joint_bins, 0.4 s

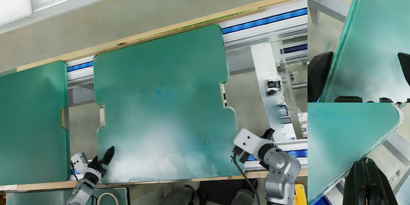R joints -42 -30 12 25 -2 13 66, 333 -111 2, 30 69 -66, 92 -39 1, 0. L joints 11 20 61 -26 -68 74 7, 170 333 14, 72 11 -69, 51 -76 40, 82. Camera 327 -159 833, 6 39 -92, 21 -91 -37

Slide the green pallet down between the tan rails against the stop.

117 129 128 151 128 116 131 0 126 122 126 121 124 129 138 255
